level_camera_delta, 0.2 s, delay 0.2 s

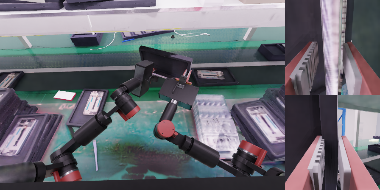R 189 406 469, 48 -22 85, 87 -2 -49, 11. L 40 447 529, 46 38 81, -20 93 -32, 22. Base. Head 0 50. Camera 627, -3 76 65, 100 3 0

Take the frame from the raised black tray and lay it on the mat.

R501501499500501499493 L497509497500499500483 B500500500
